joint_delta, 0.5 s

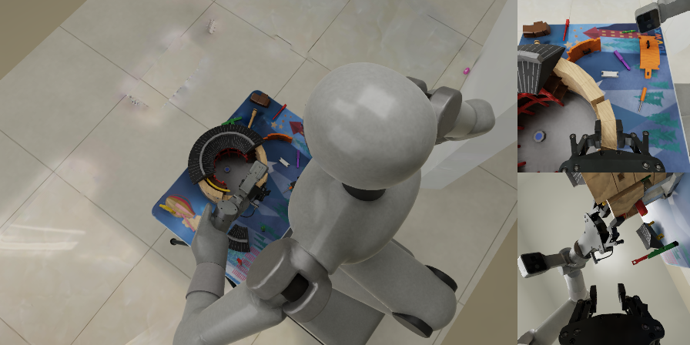R joints -26 34 -38 -71 97 36 57, 145 -62 158, 44 90 1, -37 20 -91, 30. L joints -24 39 78 -91 -17 12 -25, 252 -11 106, 6 -71 -70, -100 -8 0, 20. Camera 14 285 1431, 19 -23 -95, -78 -63 0

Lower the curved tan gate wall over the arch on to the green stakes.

R500500500500500500500499 L499490499520501492499480
